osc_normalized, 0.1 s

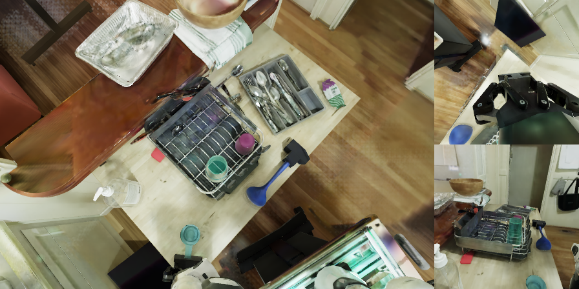R 308 415 74, 9 13 -99, 60 79 16, 56. Camera 442 217 915, 23 -13 -97, -49 -87 0

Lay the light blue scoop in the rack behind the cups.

[0.002, -0.003, 0.124, 0.000, 0.000, 0.000, 0.62]
